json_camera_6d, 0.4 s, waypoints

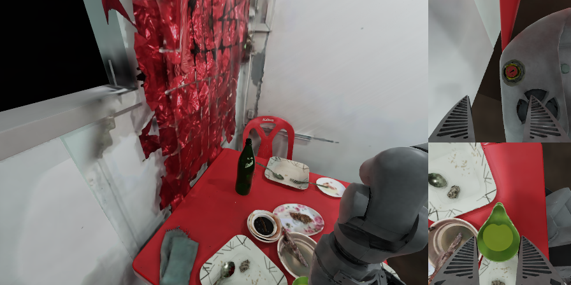R 243 386 433, 0 84 55, -56 45 -69, 88. L -249 776 552, -5 73 69, 100 9 -3, 119. Base. Camera 648, 0 -84 -54
{"right": {"position": [0.243, 0.386, 0.433], "rotation": [0.830, 0.303, -0.469, -0.558, 0.454, -0.694], "gripper": 0.088}, "left": {"position": [-0.249, 0.776, 0.552], "rotation": [0.083, -0.681, 0.727, 0.995, 0.093, -0.027], "gripper": 0.119}, "base": [0.000, 0.000, 0.000]}

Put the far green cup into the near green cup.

{"right": {"position": [0.243, 0.402, 0.437], "rotation": [0.828, 0.302, -0.472, -0.561, 0.447, -0.697], "gripper": 0.084}, "left": {"position": [-0.249, 0.776, 0.552], "rotation": [0.082, -0.680, 0.728, 0.995, 0.092, -0.026], "gripper": 0.119}, "base": [0.000, 0.000, 0.000]}
